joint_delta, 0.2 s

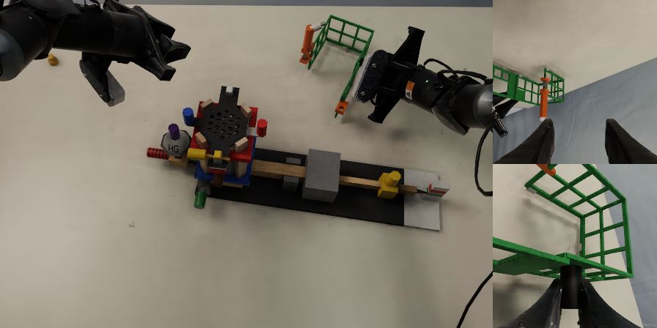R joints 1 122 -62 -45 -27 -28, 513 -217 62, 77 32 -56, 64 -32 70, 14. L joints -5 111 -82 -59 45 -93, 470 123 171, 44 -62 -65, 82 58 0, 39. Camera -4 23 705, 44 -2 -90, -1 -100 1

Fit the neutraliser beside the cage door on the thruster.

R549466470415531595486 L500500500500500500501
